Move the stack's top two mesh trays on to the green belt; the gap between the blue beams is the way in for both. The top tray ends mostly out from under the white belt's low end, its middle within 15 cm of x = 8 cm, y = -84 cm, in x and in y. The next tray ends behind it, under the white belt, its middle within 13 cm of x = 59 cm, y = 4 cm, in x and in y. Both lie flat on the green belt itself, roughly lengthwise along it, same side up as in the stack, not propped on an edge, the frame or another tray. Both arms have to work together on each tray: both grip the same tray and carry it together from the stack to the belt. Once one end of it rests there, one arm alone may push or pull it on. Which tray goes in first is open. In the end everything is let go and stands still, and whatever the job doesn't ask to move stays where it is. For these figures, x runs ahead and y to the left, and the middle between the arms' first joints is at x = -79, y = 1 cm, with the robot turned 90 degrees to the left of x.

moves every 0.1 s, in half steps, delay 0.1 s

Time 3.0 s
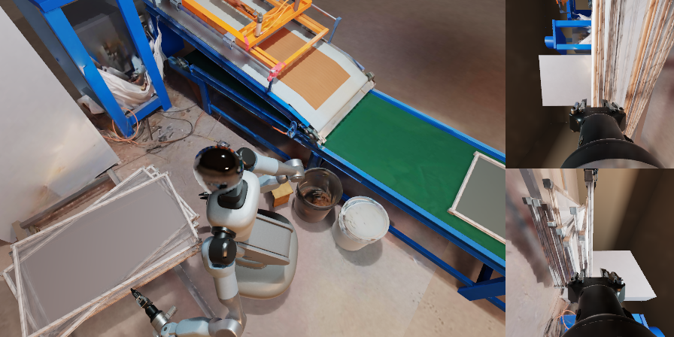C558 R418867426401501487499400502043e559806433 L344866297424501565500600499044e479818256

L458516536e453498491
L462510539499502498495
L462504535499500498495
L472500526e471500499
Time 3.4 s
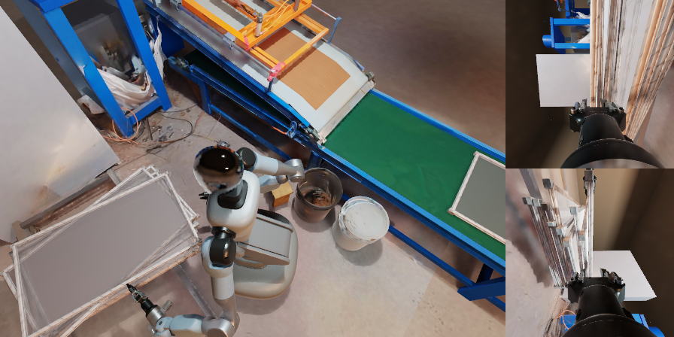C558 R418867426401501487499400502043e559806433 L336869304423502564501600498041e472819256

L480498519e472492490
L491504510500502500460
L497502503500502500460
L500498500500500500472
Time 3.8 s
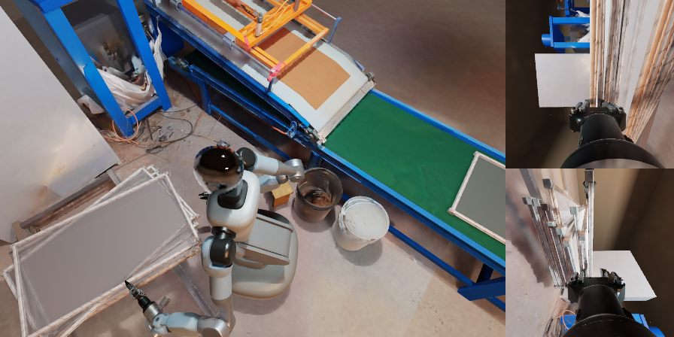C558 R418867426401501487499400502043e559806433 L334869306424502564501600498026e468819255

L500496500501500502474
L500496500501500502474
L498496501500500500474
L509496501500498500490
